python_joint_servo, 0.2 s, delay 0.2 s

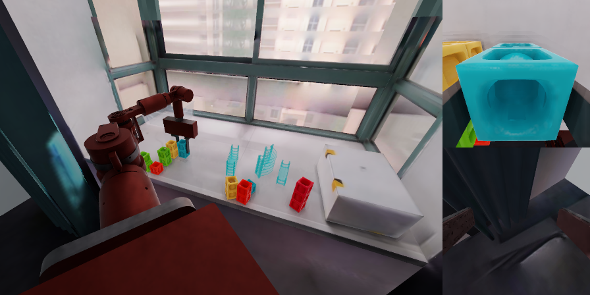R joints 113 -77 -85 -78 17 53 -9, 613 -405 -99, 76 1 -65, 1 -100 0, 94. L joints -3 4 -2 -69 -88 95 -20, 312 812 63, 0 0 -100, 61 -79 0, 44. Torso joints 480. Base. Head 58 33. Camera 78 45 589, 43 71 -55, 86 -52 0
right.servo_j([1.964, -1.350, -1.491, -1.367, 0.301, 0.925, -0.165])
right.gripper.move(0.094)
left.servo_j([-0.044, 0.066, -0.043, -1.200, -1.544, 1.652, -0.351])
left.gripper.move(0.044)
torso.move(0.480)
base.move(0.000, 0.000, 0.000)
head.move(1.019, 0.573)

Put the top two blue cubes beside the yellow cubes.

left.servo_j([-0.032, 0.054, -0.045, -1.201, -1.539, 1.638, -0.341])
left.gripper.move(0.033)
head.move(1.017, 0.573)
